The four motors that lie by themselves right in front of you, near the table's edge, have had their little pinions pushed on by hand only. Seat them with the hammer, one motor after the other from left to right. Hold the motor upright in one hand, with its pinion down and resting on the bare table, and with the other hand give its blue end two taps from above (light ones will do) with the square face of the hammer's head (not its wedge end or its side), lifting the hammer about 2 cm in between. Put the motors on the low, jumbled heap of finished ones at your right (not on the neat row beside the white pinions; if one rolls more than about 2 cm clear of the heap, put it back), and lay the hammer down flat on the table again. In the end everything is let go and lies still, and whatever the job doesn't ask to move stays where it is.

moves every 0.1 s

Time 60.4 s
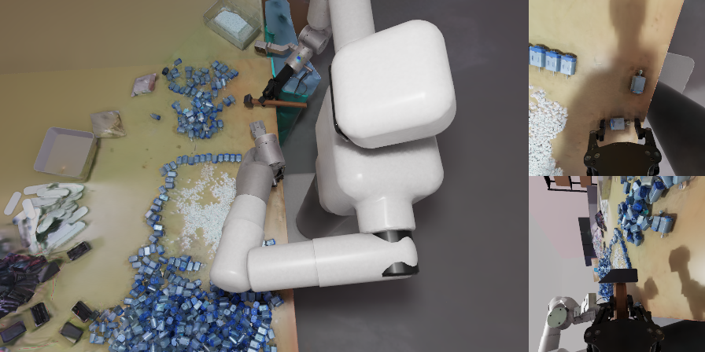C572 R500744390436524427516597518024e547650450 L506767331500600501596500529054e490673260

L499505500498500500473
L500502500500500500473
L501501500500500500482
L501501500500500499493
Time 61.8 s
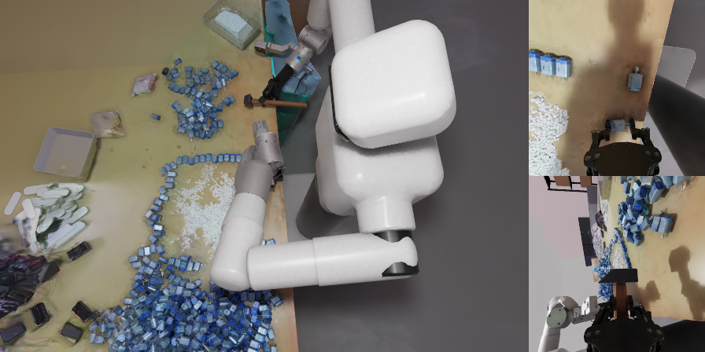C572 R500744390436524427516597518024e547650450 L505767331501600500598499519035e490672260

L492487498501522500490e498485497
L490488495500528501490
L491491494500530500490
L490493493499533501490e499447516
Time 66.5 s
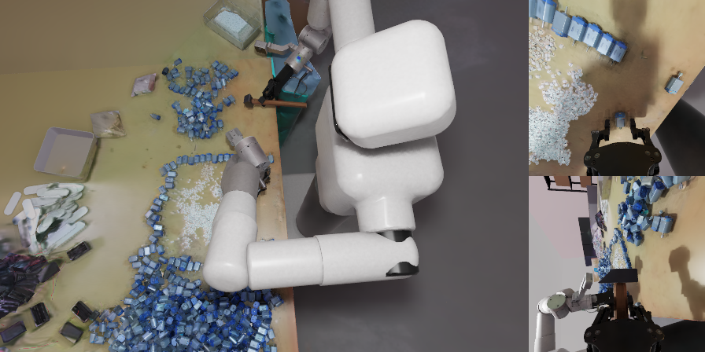C572 R500744390436524427516597518024e547650450 L496766325501600497587501550037e489659260

L501513499e501524493
L503508501
L500503501501499500473
L499501500500499500472
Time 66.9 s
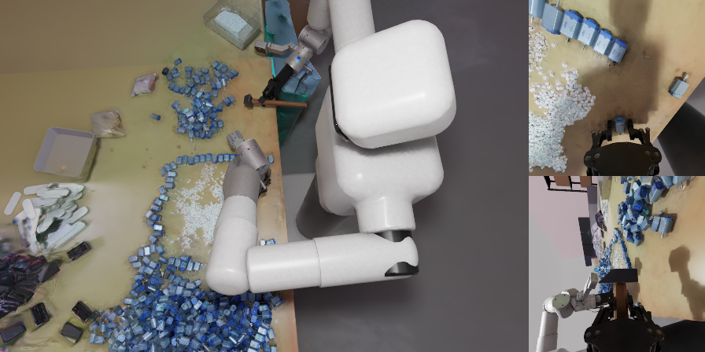C572 R500744390436524427516597518024e547650450 L497769325502600497586500550023e489665259

L499500500500499500482
L499500500500500500492
L499500501500500500492
L500500501500500500492
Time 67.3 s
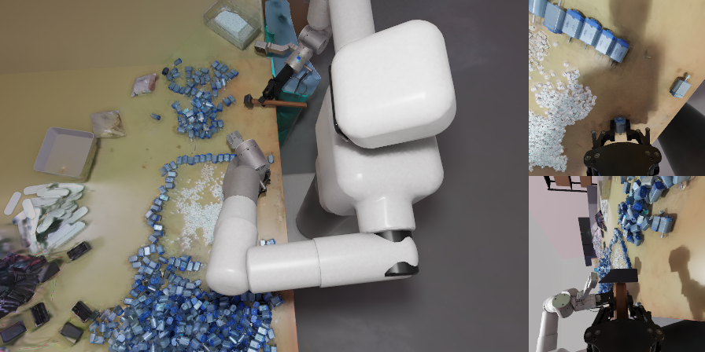C572 R500744390436524427516597518024e547650450 L496769325502600497586500551019e489665259

hold
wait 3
L500496500503500502490
L500492500506500503490
L502489499513499507490
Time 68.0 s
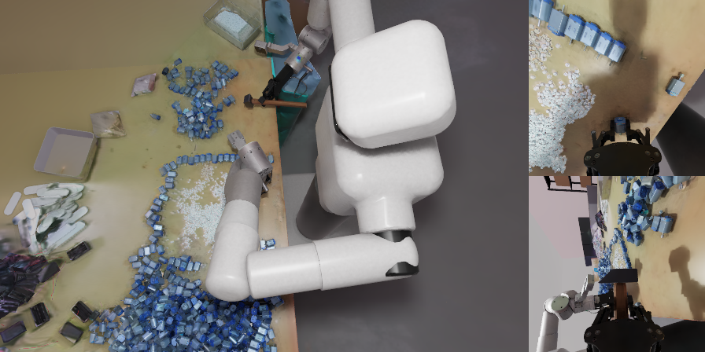C572 R500744390436524427516597518024e547650450 L497767326499600501586500550019e490665256

L503488499519499511490e511513448
L511490496524499513490e521522435
L514493496528498514490
R502500494500496500490 L519497493529498514490
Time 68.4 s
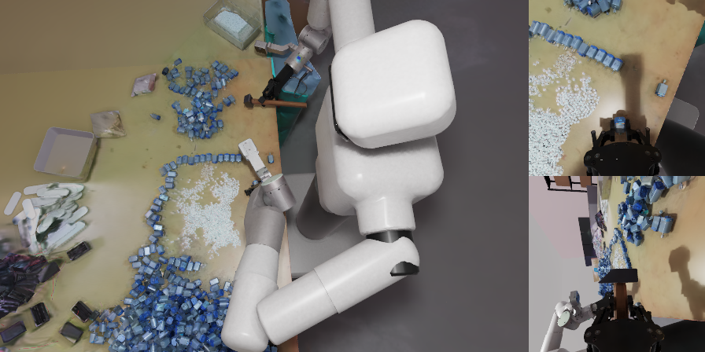C572 R500744390437524426516597518024e547650450 L496762327473588540586503552019e499673231

R504499487499493500490 L520501491528498514490
R505499475499485501490 L522503491528498514490
R508498465498478501490 L521504490528498514490e551535459
R508496456497473502490 L521507489527498514490e553539468
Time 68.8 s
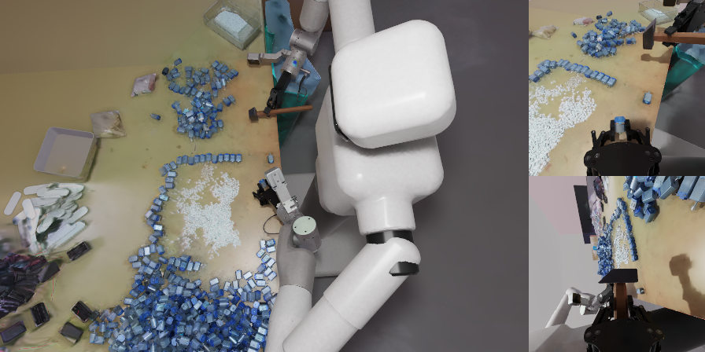C572 R505744378458523412512597520024e547653450 L501758327454552572585502553019e516684214

R509497450497469502490 L518509487527496514490
R508496447496467502490 L518511490524497513490
R506495446495467502490 L516512492522498513490e531540505
R505495446495470503490 L512513496516499510490e527535507
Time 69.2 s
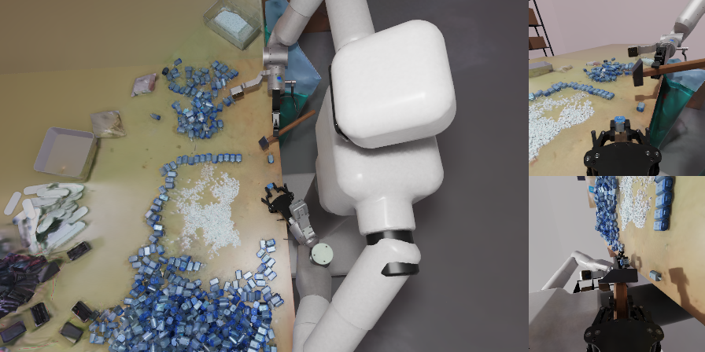C572 R512744358505518402503598519024e545667449 L507759325444512582583501556019e529699212

R505495445495472503490 L507517495510498506490
R506497447496479502490 L503513498505499503490
R504499447496485502490 L502514499
R506502456497491502490 L500509500
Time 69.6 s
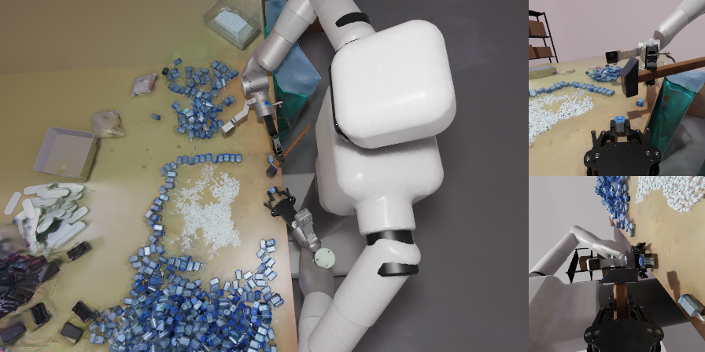C572 R516744338531515406496599515024e539684443 L508764324443505582582500557019e533706215

R505503462498496501490 L500506501
R504503474 L500502500
R504500482 L500502499
R502499491 L500502499
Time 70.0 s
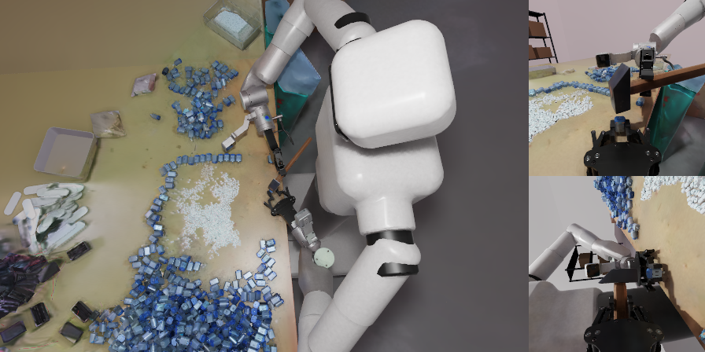C572 R517746329533515407495599514024e537691440 L508764324443504582582500557019e532706216

R502499496 L501502499
R501499498 L501502499
L500502499
L500502499
L500502499
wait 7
R499515501
R498530502
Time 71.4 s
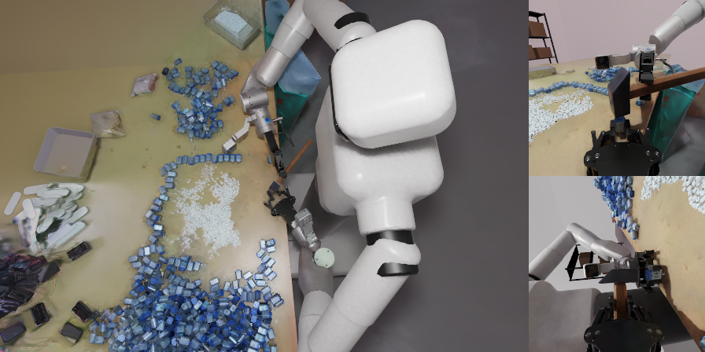C572 R517749328534514407495599513024e536692439 L508764324443504582582500557019e532706216

R498522502
R498504501
R499488503
R499475503
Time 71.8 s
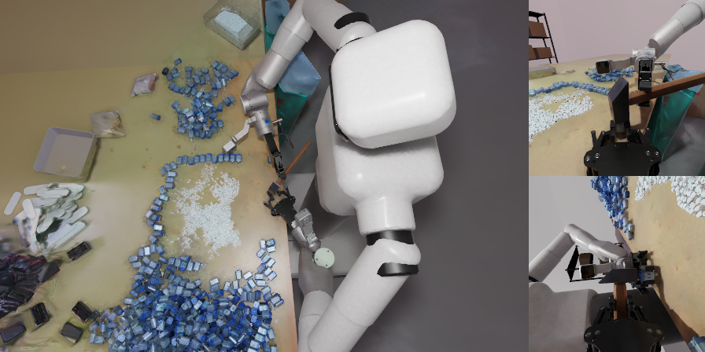C572 R517750328533514407496599513024e536694438 L508764324443504582582500557019e532706216

R499480502
R500494502
R499516502
R499532501
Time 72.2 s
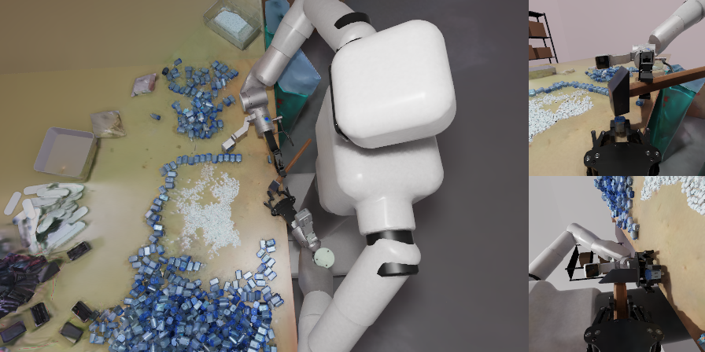C572 R517749329534514407495599513024e536692439 L508764324443504582582500557019e532706216

R499522500
R500504499
R500487502
R500473503
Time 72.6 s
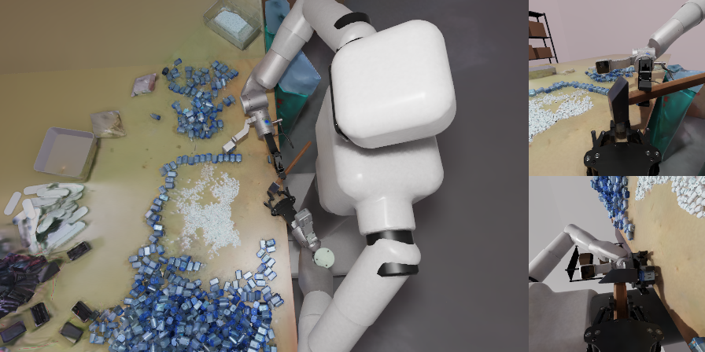C572 R517750328533514407496599513024e536694438 L508764324443504582582500557019e532706216

R499478502
R500494502
R499501502
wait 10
R499498506
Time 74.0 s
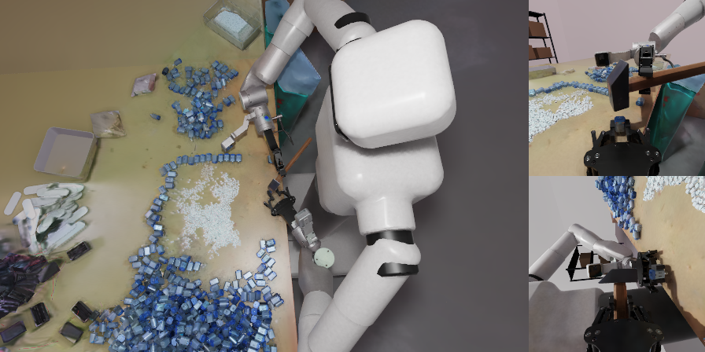C572 R517745329534514407496599513024e537690440 L508764324443504582582500557019e532706216

R498496512
R494496524501504500490 L500497499
R492496533501508500490 L499492500
R490498542502515500490 L493481505499501499490
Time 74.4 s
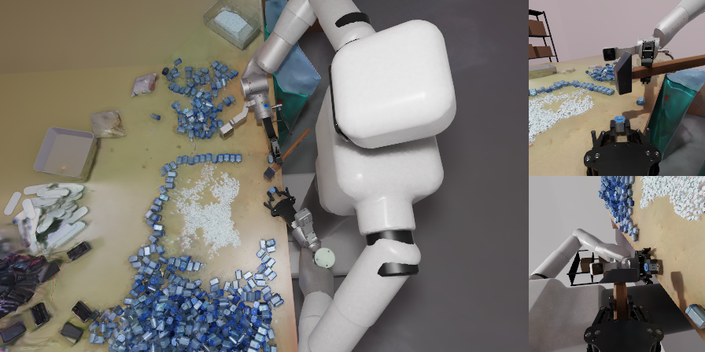C572 R513742339525514404496599513024e540682444 L508764324443507582582500557019e532705215

R490500546503520499490 L488471512499502499490
R491504548505525498490 L477461521497502498490
R492506546505528498490 L470457527495503496490e485477493
R494507546505529497490 L462452534495504497490e480478498
